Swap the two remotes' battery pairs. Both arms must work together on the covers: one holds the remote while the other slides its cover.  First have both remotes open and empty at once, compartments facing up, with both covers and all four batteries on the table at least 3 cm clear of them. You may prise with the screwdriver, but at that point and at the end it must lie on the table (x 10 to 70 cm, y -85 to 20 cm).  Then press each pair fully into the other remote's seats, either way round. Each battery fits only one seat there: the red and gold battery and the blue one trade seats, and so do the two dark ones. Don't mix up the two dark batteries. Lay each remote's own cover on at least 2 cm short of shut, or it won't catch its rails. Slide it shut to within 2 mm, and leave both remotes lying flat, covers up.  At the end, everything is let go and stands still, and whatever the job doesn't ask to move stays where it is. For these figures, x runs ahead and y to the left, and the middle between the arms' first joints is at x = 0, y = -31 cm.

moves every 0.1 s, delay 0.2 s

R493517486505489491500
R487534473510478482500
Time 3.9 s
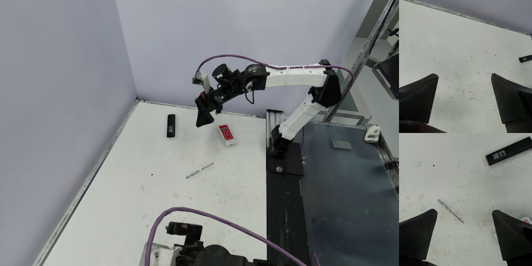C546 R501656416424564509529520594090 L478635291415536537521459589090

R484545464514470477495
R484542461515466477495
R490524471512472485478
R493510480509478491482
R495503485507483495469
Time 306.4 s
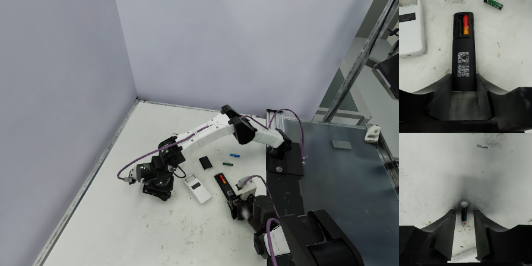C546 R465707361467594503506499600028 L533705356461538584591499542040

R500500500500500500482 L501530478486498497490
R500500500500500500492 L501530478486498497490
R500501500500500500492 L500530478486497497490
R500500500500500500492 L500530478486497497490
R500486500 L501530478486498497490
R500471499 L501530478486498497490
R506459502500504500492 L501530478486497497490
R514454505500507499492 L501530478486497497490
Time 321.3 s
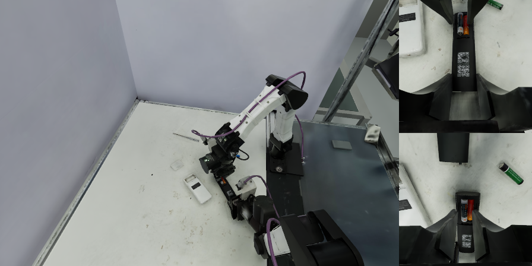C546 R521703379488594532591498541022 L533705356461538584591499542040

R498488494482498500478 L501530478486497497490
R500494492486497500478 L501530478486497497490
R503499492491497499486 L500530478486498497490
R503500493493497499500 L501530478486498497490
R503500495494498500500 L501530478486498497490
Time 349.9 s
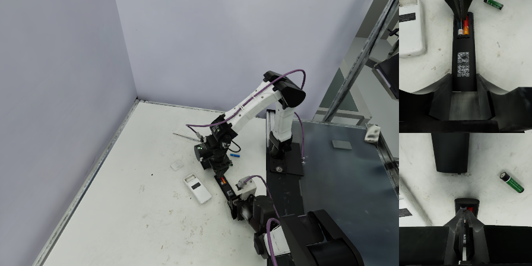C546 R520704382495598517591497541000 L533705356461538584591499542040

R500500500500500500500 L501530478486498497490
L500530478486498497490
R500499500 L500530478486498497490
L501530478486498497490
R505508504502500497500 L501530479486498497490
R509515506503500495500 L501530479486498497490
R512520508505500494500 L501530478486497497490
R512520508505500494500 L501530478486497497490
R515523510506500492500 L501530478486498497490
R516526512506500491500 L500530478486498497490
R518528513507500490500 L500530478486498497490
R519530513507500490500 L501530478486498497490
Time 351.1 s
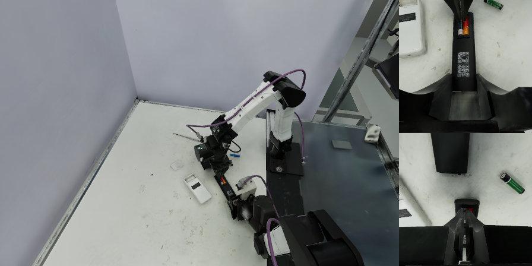C546 R520705382495598517591498541000 L533705356461538584591499542040

R521532514508500489500 L501530478486498497490
R522533514508500488500 L501530479486498497490
R524536516509500487500 L501530478486497497490
R525536516509500487500 L501530478486498497490
R525536516509500487500 L501530478486497497490
R525536516509500487500 L500530478486498497490
R525536516509500486500 L501530478486498497490
R525536516509500486500 L501530478486498497490
R525536516509500486500 L501530479486498497490
R525536516509500486500 L501530478486498497490
R525535516509500486500 L501530478486498497490
R525535516509500486500 L501530478486498497490
R525536516509500486500 L501530478486497497490
R525536516509500486500 L501530478486497497490
R527539517510500485500 L501530478486498497490
R529541519511500485500 L500530478486498497490
R530542519511500484500 L501530478486498497490
R531543520511500484500 L501530478486498497490
R533544522512500484500 L501530478486498497490
R534546522512500483500 L501530478486498497490
R533545522512500483500 L501530478486498497490
R533545522512500483500 L501530478486497497490
R533545522512500483500 L501530478486497497490
R533545522512500483500 L501530478486498497490
R533545522512500483500 L500530478486498497490
R533545522512500483500 L500530478486498497490
R533545522512500483500 L501530478486498497490
R533545522512500483500 L501530479486498497490
R533545522512500483500 L501530479486498497490
R533545522512500483500 L501530478486497497490
R521526514508500489500 L501530478486497497490
R508506505503500495500 L501530478486498497490
R504490502501500498500 L500530478486498497490
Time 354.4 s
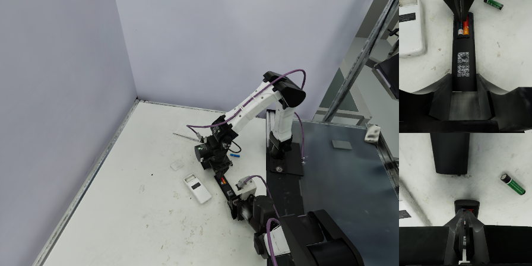C546 R520705382494598517591498541000 L533705356461538584591499542040

R500479499500500499500 L500530478486498497490
R492474511500500500514 L501530478486498497490
R483469521499501501513 L501530479486498497490
R475475532498501503530 L501530479486498497490
R473484538498501502519 L501530478486497497490
R479492531498499501514 L501530478486498497490
R478494526498498502520 L500530478486497497490
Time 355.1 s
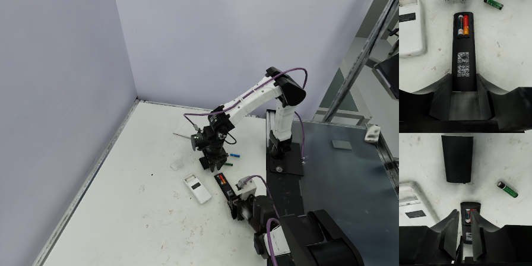C546 R514699390493598517593501537030 L533705356461538584591499542040

R478497522498497502519 L501530478486498497490
R477499520498498502513 L501530478486498497490
R477501518498498502500 L501530478486498497490
R481502512498498502500 L501530478486498497490
R483504508498498502509 L501530478486498497490
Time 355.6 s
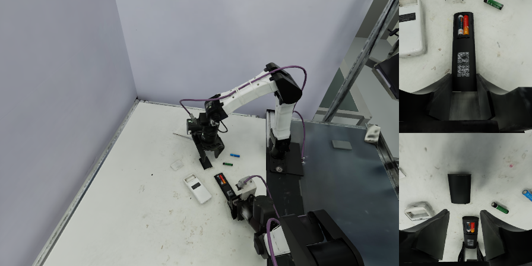C546 R509697401491598515593503536049 L533705356461538584591499542040

R484505506499498502509 L501530478486498497490
R484506506499498502507 L501530478486498497490
R484507506 L501530478486498497490
R485507507 L501530478486498497490
R485507507 L501530478486497497490
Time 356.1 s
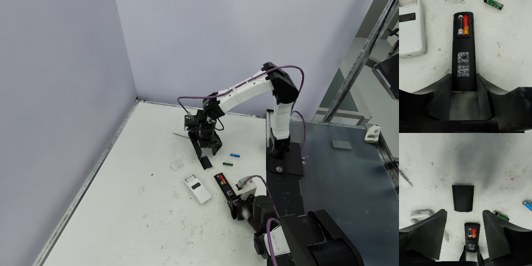C546 R506699404490598515593504537057 L533705356461538584591499542040

R485507506498500501500 L501530478486497497490
R487505504 L501530478486498497490
R488503502 L500530478486498497490
R489501500 L500530478486498497490
R489501500 L501530478486498497490
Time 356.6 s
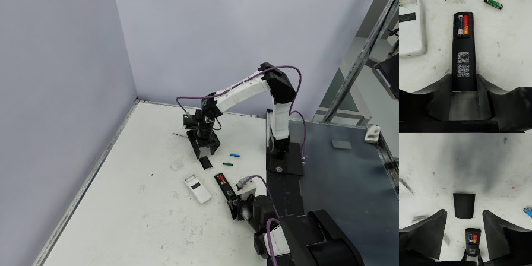C546 R505701406490598514593504537057 L533705356461538584591499542040

R490501500 L501530479486498497490
R490501500 L501530479486498497490
R490501500 L501530478486497497490
R490501500 L501530478486497497490
R490501500 L501530478486498497490
R491501500 L500530478486498497490
R494501501 L500530478486498497490
R497500501 L501530478486498497490
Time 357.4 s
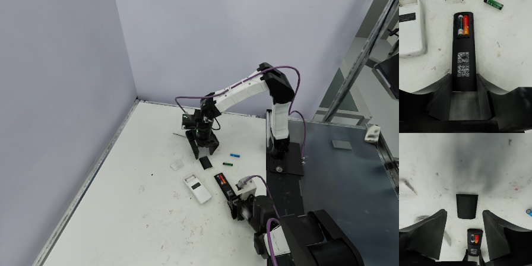C546 R503701405489599513593505537057 L533705356461538584591499542040

L501530479486498497490
L501530479486498497490
L501530478486497497490
L501530478486497497490
R501503500 L501530478486498497490
R502506500500500498500 L500530478486498497490
R503507500 L501530478486498497490
R505510500501500496500 L501530478486498497490
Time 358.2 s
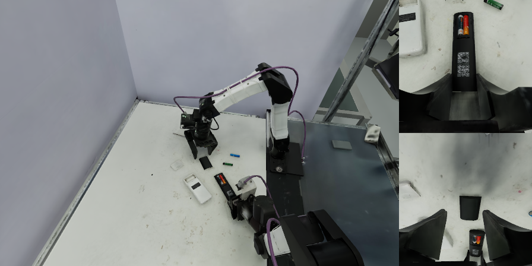C546 R502701406489599513593506537057 L533705356461538584591499542040

R505510500501500496500 L501530478486498497490
R505509500501500497500 L501530478486498497490
R505509500501500496500 L501530478486497497490
R505509500500500497500 L501530478486497497490
R505509500501500497500 L501530478486498497490
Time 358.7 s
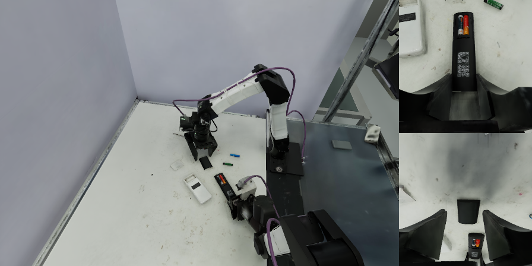C546 R503704406492599513593503537057 L533705356461538584591499542040

R505509500501500496500 L500530478486498497490
R506509500500500496500 L500530478486498497490
R506509500500500496500 L501530478486498497490
R506509500501500496500 L501530479486498497490
R506509500501500496500 L501530479486498497490
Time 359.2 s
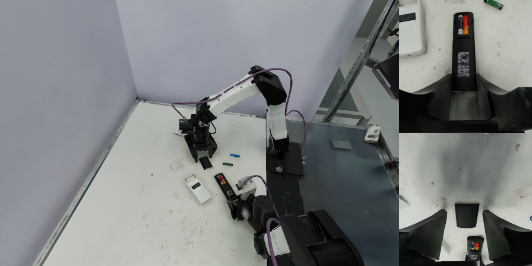C546 R504707405496599513593499537057 L533705356461538584591499542040

R506508500501500496500 L501530478486497497490
R507510500501500496500 L501530478486497497490
R500500500500500500500 L501530478486498497490
L501530478486498497490
L501530478486498497490
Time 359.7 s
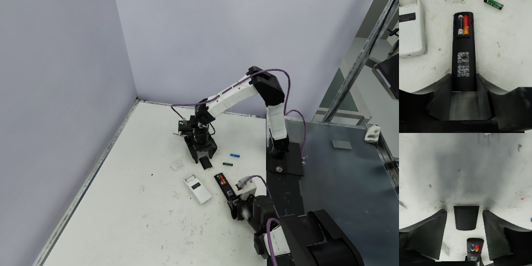C546 R504708405496599513593498538057 L533705356461538584591499542040

L501530478486498497490
L501530478486498497490
L501530478486498497490
R501500500500500500471 L501530478486498497490
R501500500500500500471 L501530478486498497490
R501500500500500500478 L501530478486497497490
R501500500500500500491 L501530478486498497490
R501500500500500499491 L501530478486498497490
R501500500500500499491 L500530478486498497490
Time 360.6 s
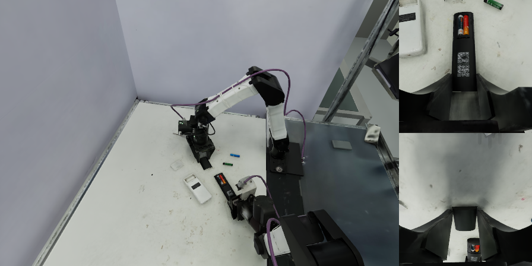C546 R504708405496599513593499538039 L533705356461538584591499542040

L501530478486498497490
L501530478486497497490
L501530478486498497490
L500530478486498497490
L501530478486498497490
L501530478486498497490
L501530479486498497490
L501530478486498497490
R504487497 L501530478486497497490
R506475494 L501530478486497497490
R511474488501499499490 L501530478486498497490
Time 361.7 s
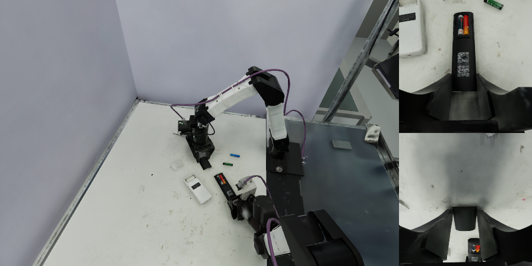C546 R503708405496599513593499538039 L533705356461538584591499542040

R515477482 L500530478486498497490
R520483476 L500530478486498497490
R522487474501499500490 L501530478486498497490
R525492475 L501530479486498497490
R528496477502500498490 L501530479486498497490
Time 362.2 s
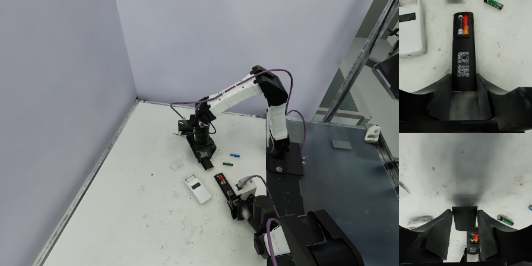C546 R505702400496599513592498540038 L533705356461538584591499542040

R523498485502501498490 L501530478486498497490
R521497486 L501530478486498497490
R519497489502502499490 L501530478486497497490
R521497488 L501530478486497497490
R519496491 L501530478486498497490
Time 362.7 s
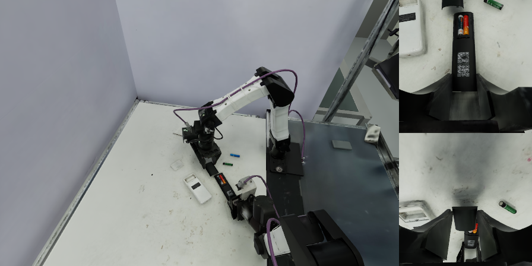C546 R510702393498599513591497541038 L533705356461538584591499542040

R517498494 L500530478486498497490
R516500496503501500490 L501530478486498497490
R517502495 L501530478486498497490
R516502493 L501530479486498497490
R514502494 L501530478486498497490
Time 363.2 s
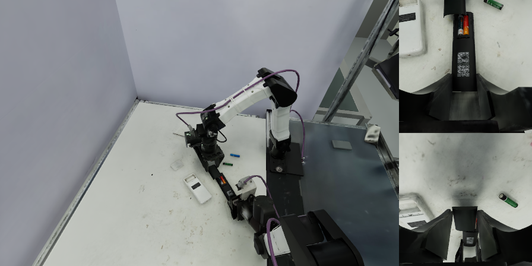C546 R514703389499599513591495542039 L533705356461538584591499542040

R510500496 L501530478486498497490
R508499499 L501530478486498497490
R506498500502501502490 L501530478486497497490
R505498501502501502490 L501530478486497497490
R506498501 L501530478486498497490
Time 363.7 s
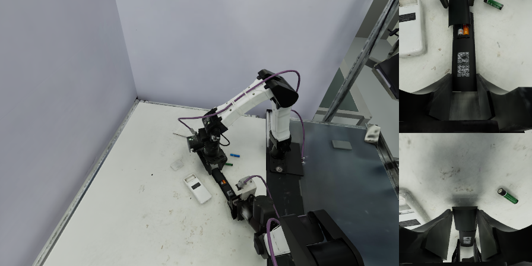C546 R516704387500599514591494542038 L533705356461538584591499542040

R506498501502501502490 L500530478486498497490
R506498501502500502490 L500530478486498497490
R505498501502500502490 L501530479486498497490
R505498501 L501530479486498497490
R506498501 L501530479486498497490
R506498501 L501530478486498497490
R506498501 L501530478486498497490
R506498501 L501530478486497497490
R506498501502500502490 L501530478486498497490
R504498501 L500530478486498497490
R502498502 L501530478486498497490
R500499502 L501530478486497497490
R500501503 L501530479486498497490
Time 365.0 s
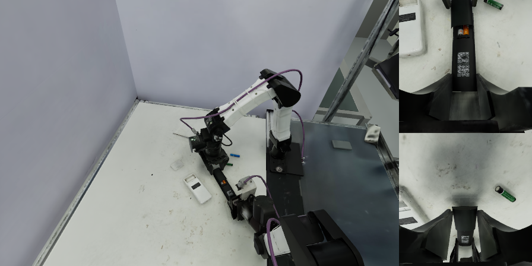C546 R517703387499599514591495542038 L533705356461538584591499542040

R500501502 L501530478486498497490
R500501502 L500530478486498497490
R500501502 L501530478486498497490
R500501502 L501530478486498497490
R500501502 L501530479486498497490
L501530478486497497490
L501530478486497497490
L501530478486498497490
L500530478486498497490
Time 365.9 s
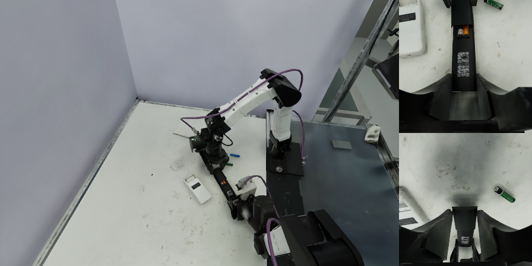C546 R517703388499599515591495541038 L533705356461538584591499542040

L500530478486498497490
R498499502 L501530478486498497490
R496499503 L501530479486498497490
R496499503 L501530479486498497490
R496499503 L501530478486497497490
R496499502 L501530478486498497490
R496499502 L500530478486498497490
R496499502 L501530478486498497490
R496499502 L501530478486498497490
R496499502 L501530479486498497490
R496499502 L501530478486497497490
R496499501 L501530478486498497490
R497500500 L501530478486498497490
L500530478486498497490
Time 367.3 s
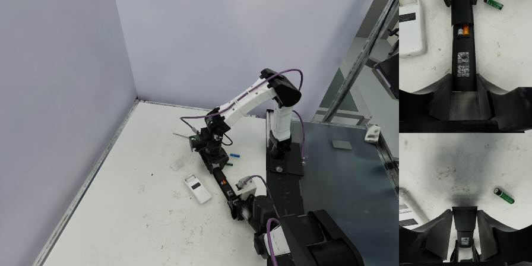C546 R516703388498599515591495542038 L533705356461538584591499542040

R501502500 L501530478486498497490
R501502500 L501530478486498497490
R501502500 L501530479486498497490
R501502500 L501530478486497497490
R501502500 L501530478486497497490
R501502500 L501530478486498497490
R501502500 L500530478486498497490
R501502500 L501530478486498497490
R501502500 L501530478486498497490
L501530479486498497490
L500530478486497497490
L501530478486498497490
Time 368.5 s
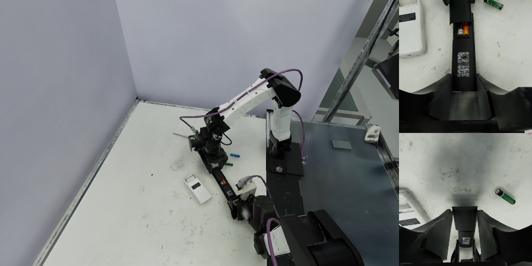C546 R516703388498599515591495542038 L533705356461538584591499542040

R502503500500501499490 L501530478486498497490
R502506500501501498490 L500530478486498497490
R503507500 L501530478486498497490
R503508500501500497490 L501530478486498497490
R504508500501500497490 L501530479486498497490
R503507501501500497490 L501530478486497497490
R504508500501500497490 L501530478486498497490
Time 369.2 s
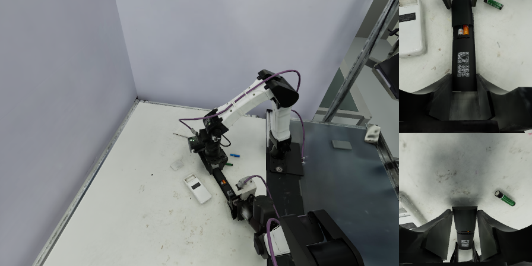C546 R517705389501599516590492542038 L533705356461538584591499542040

R500500500500500500490 L501530478486498497490
L501530478486498497490
L501530478486498497490
L501530478486498497490
R500501500 L501530478486498497490
R500502500 L501530478486498497490
R501502498 L501530478486497497490
R502502495 L501530478486498497490
R504502493 L501530478486498497490
R505502491 L501530478486498497490
R505502491 L501530478486498497490
R505502491500500500519 L501530478486498497490
R504502491499500500519 L501530478486498497490
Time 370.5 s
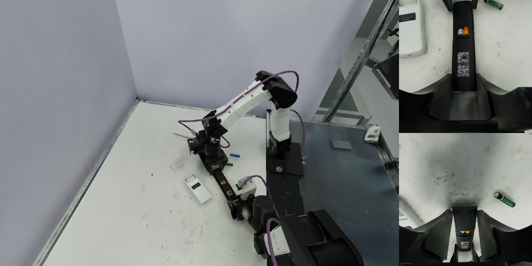C546 R517706389503599517591491541038 L533705356461538584591499542040

R504502491499500500516 L501530478486498497490
R504502494 L501530478486498497490
R503502495 L501530478486498497490
R503502494 L501530478486498497490
R503502494 L501530478486497497490
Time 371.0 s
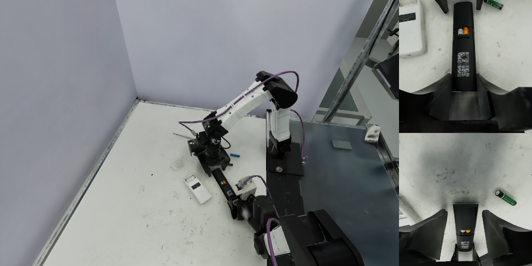C546 R517706388502598517591491541056 L533705356461538584591499542040

R503502494 L501530478486498497490
R504502494 L501530478486498497490
R504502495 L500530478486498497490
R503502495 L501530478486498497490
R503502496 L501530478486498497490
R503502497 L501530478486498497490
R503502497 L501530478486498497490
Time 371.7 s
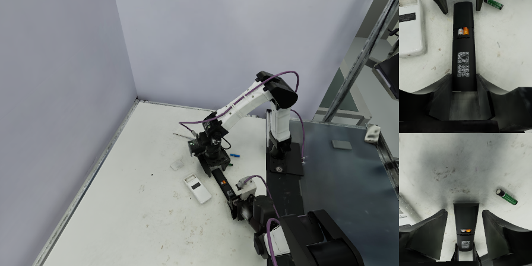C546 R517706387502598517591491541056 L533705356461538584591499542040

R503502497 L501530478486498497490
R504502497 L501530478486498497490
R503502497 L501530478486498497490
R504502497 L501530478486498497490
R504502497 L501530478486498497490
R504502497 L501530478486498497490
R504502497 L501530478486498497490
R504502497 L501530478486498497490
R504502497 L501530478486498497490
R504502497 L501530478486498497490
R504502498 L501530478486498497490
R504501499 L501530478486498497490
R503501500 L501530478486498497490
L501530479486498497490
L501530478486498497490
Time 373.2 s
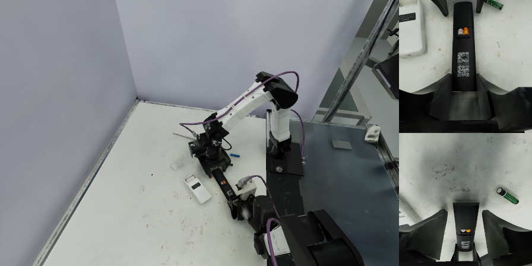C546 R518706386502598517591491541056 L533705356461538584591499542040

L501530478486497497490
L501530478486498497490
R496499509490500498500 L500530478486498497490
R491499518481501497500 L500530478486498497490
R489499524475501496500 L501530478486498497490
R488499525474500497500 L501530479486498497490
R495500511481496498500 L501530479486498497490
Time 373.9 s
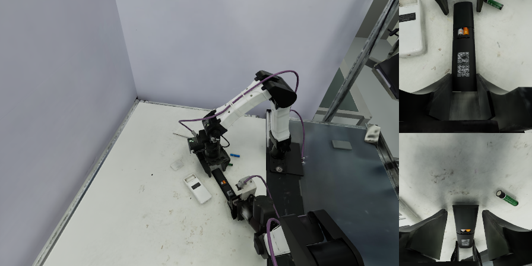C546 R516706393505600502593494536056 L533705356461538584591499542040

R498501500487493499500 L501530478486498497490
R498499494492493500478 L501530478486498497490
R498499496495495501478 L501530478486498497490
R497500498497497501466 L501530478486498497490
R497501499498498501481 L501530478486498497490
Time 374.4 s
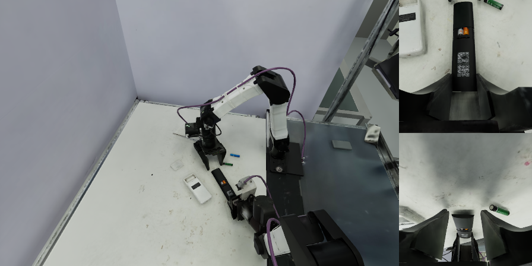C546 R516706394507599489592497540033 L533705356461538584591499542040

R497501500499498500487 L501530478486498497490
R497501501 L501530478486498497490
R498501501 L501530478486497497490
R498501501 L501530478486498497490
R497500501 L501530478486498497490
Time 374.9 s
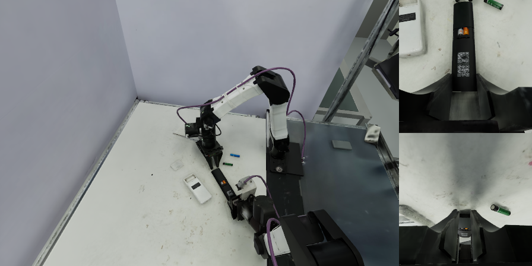C546 R516707394507599489592498540017 L533705356461538584591499542040

R497500501 L501530478486498497490
R497500501 L501530478486498497490
R497500501 L501530478486498497490
R497500501 L501530478486498497490
R497499500 L501530478486497497490
R497498500 L501530478486498497490
R496497500 L500530478486498497490
R496497500 L501530478486498497490
R496497500 L501530478486498497490
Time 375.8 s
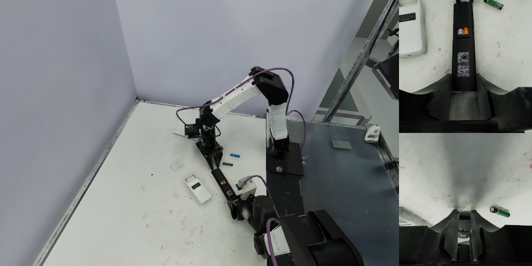C546 R516707394509599489591497542017 L533705356461538584591499542040

R496497500 L501530479486498497490
R496497500 L501530478486498497490
R497497500 L501530478486498497490
R498498500 L501530478486498497490
L501530478486498497490
L501530478486498497490
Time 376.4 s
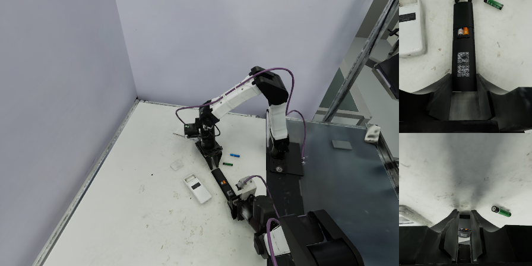C546 R515707394508599489591498542017 L533705356461538584591499542040

L501530478486498497490
R502499497 L501530478486498497490
R504499493 L501530478486498497490
R505499490 L501530478486498497490
R507499488 L501530478486498497490
R508499486 L501530478486497497490
R508499487 L501530478486498497490
R508499490 L500530478486498497490
R509499490 L501530478486498497490
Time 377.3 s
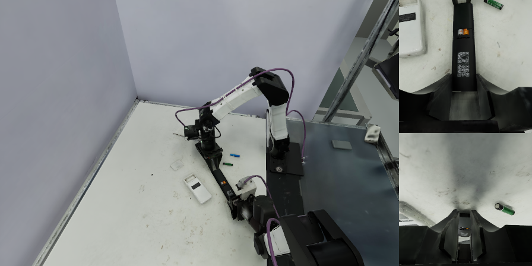C546 R515707391508599488590498543017 L533705356461538584591499542040

R510499490 L501530478486498497490
R510499490 L501530478486498497490
R508498493 L501530478486498497490
R506497496500502502500 L501530478486498497490
R505497497 L501530478486498497490
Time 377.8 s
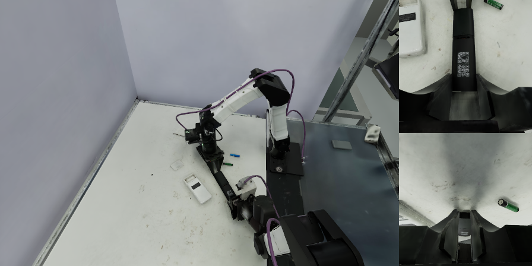C546 R517707388509599489590496543017 L533705356461538584591499542040

R505497497 L501530478486498497490
R505497497 L501530478486498497490
R505497497 L501530478486498497490
R505497497 L501530478486498497490
R505497497 L501530478486498497490
R505498497 L501530478486498497490
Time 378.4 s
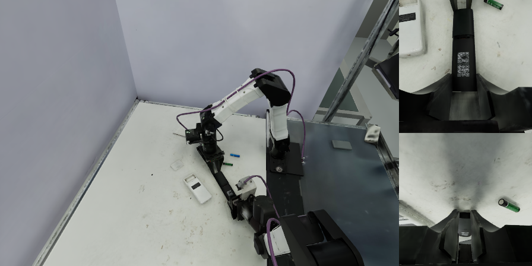C546 R517707388508599489591498542017 L533705356461538584591499542040

R505499497 L501530478486498497490
R505500496 L501530478486498497490
R505500497 L501530478486498497490
R505500497 L501530478486498497490
R505500497 L501530478486498497490
R505500497 L501530478486498497490
R505500497 L501530478486498497490
R504500497 L501530478486498497490
R505500497 L501530478486497497490
R504500497 L501530478486498497490
R504500497 L501530478486498497490
R504500497 L501530478486498497490
R504500497 L501530478486498497490
R504500497 L501530478486498497490
R504500497 L501530478486498497490
R504500497 L501530478486498497490
R510498491495499496500 L501530478486497497490
R516495484492499493500 L501530478486498497490
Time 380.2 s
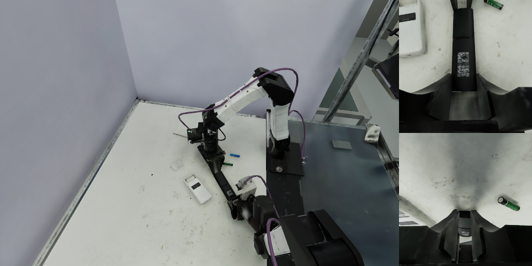C546 R517707388506599490591499541017 L533705356461538584591499542040

R520493479489499491500 L501530478486498497490
R524492476487499490500 L500530478486498497490
R524491476487499489500 L500530479486498497490
R524491476487499489500 L501530479486498497490
R526491474486499488500 L501530479486498497490
R528490472485498487500 L501530479486498497490
R530489470483498486500 L500530479486497497490
R532488468482498486500 L500530479486497497490
R534487466481498485500 L500530480486497497490
R535487464481498484500 L500530480486498497490
R535487465481498484500 L500530480486498497490
R534487465481498484500 L499530480486497497490
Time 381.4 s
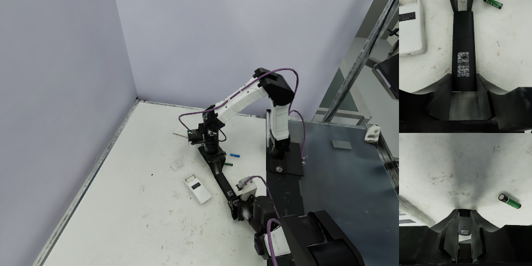C546 R518706387507599488591499542017 L533705356462538584591499542040

R534487465481498484500 L500530480486498497490
R534487465481498484500 L500530480486498497490
R534487465481498484500 L500530480486498497490
R534487465481498484500 L500530481486498497490
R534487466481498484500 L500530481487498497490
R534487466481498484500 L500530481486498497490
R523490481486499488500 L501530481486498497490
R511494496491500492500 L501530481486498497490
R500496511496501496500 L500530481486498497490
R489499525500501500500 L500530481486497497490
R490486525502499501500 L500530481486497497490
R489473523504497504500 L500530481486498497490
R495472527509486511500 L499530481486497497490
R503475532514476518500 L499530481486497497490
R511483538518468524505 L499524485489497498508
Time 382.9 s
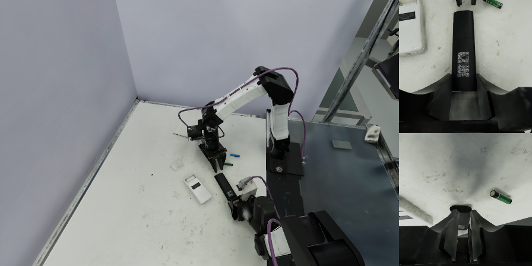C546 R519702389510598485590498544017 L533705356462538584591499542040

R517495543522463526505 L497519488491497499500
R514503544523461527507 L496513491494497499515
R507504544524459529500 L495508495496497500514
R501501544524459531505 L494502499499497500529
R498499544525459533500 L494499501500497500519
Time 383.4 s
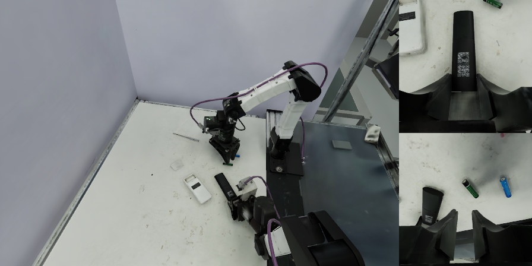C546 R534698397489599497564510576024 L533705356462538584591499542053

R492504539522466529500 L494499501500497500514
R487510535520473524500 L495499501500497500500
R480508529516484517500 L495486501
R476503524513492513500 L494472501500497500500
R473495520510497512500 L482464503501495501500
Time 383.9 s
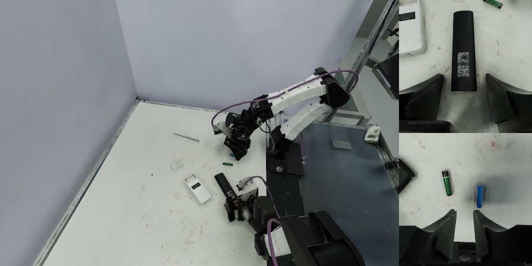C546 R542703405465594500523509597026 L533705355462540583591499542071

R473493519509501511500 L470456508504494501500
R477493518508503510500 L450462515507491502500
R479494518508504509500 L437472516507490503500
R479494518508504508500 L432480517508491504500
R480495518508504508500 L432485519508492504500
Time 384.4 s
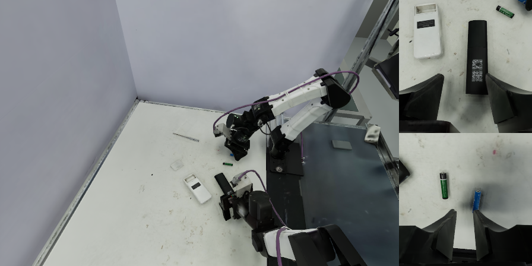C546 R540703405462593499519508598026 L522698355454541579586500550071

R480495518508504508500 L448491520509495504500
R480495518508504508500 L461490521511498506500
R480495518507504508500 L478483521512500506500
R480495518507504508500 L485477520512501507500
R480495517507504508500 L487474517510501506500
